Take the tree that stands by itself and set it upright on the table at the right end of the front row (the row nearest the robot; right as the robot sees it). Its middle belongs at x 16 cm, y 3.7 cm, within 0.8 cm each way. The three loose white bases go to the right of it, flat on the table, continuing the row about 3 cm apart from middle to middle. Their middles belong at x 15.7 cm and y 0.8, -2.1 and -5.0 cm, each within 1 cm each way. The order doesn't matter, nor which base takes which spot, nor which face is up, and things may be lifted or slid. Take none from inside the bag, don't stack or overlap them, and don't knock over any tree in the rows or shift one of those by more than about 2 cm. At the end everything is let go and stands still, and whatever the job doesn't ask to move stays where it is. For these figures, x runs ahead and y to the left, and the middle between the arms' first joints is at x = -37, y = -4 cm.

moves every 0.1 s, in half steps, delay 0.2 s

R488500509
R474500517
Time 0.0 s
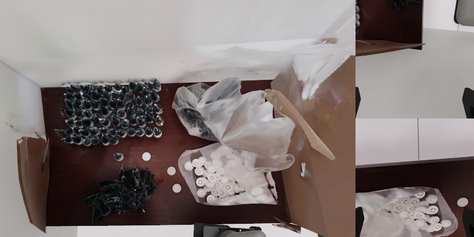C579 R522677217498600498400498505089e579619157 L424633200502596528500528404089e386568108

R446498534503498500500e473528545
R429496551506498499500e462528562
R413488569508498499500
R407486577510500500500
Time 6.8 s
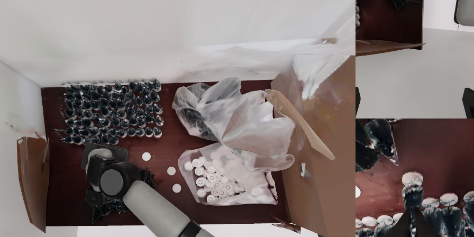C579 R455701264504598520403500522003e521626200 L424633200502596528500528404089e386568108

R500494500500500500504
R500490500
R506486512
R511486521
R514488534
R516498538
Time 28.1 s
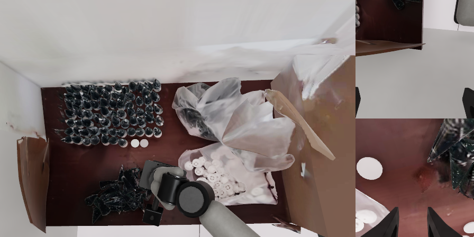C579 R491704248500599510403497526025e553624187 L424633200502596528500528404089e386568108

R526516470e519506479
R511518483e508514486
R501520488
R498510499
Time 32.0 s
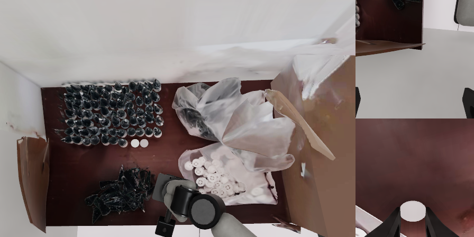C579 R496712242502600507404500527022e556626183 L424633200502596528500528404089e386568108

R498478503
R493468509
R476470540508500503500
R460474570515500507500
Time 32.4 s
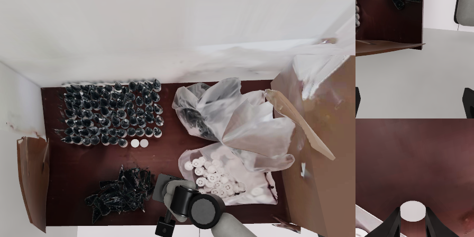C579 R497711242503600506404502527022e555627184 L424633200502596528500528404089e386568108

R447480591518500509500
R447486591518500509500
R448488579515498509500
R453490567514498508500
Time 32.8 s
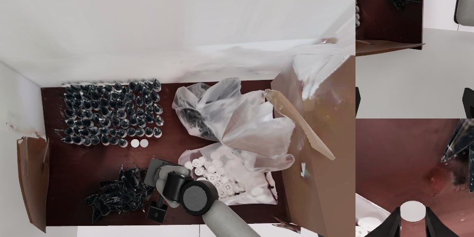C579 R489709257499599516404494529022e549628189 L424633200502596528500528404089e386568108

R464492556509498505500
R470496545
R477496533
R482496524
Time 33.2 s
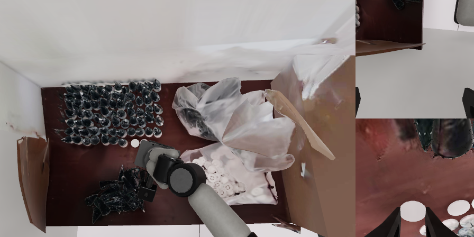C579 R483710269495597522405489528022e539630193 L424633200502596528500528404089e386568108

R490494513
R497492508
R498490506
R498490506
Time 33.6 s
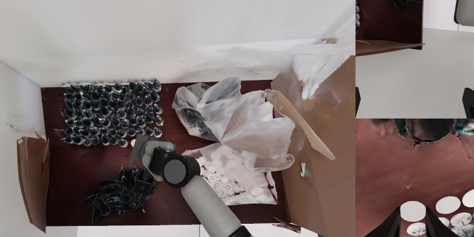C579 R481710270495597522405489528022e536630195 L424633200502596528500528404089e386568108

R498490506
R496492505
R498496503
hold
hold
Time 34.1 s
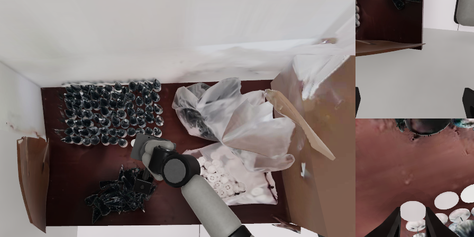C579 R481709271495597522404489527022e536630195 L424633200502596528500528404089e386568108

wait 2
R499504504
R497508510
R495510509
R494508508
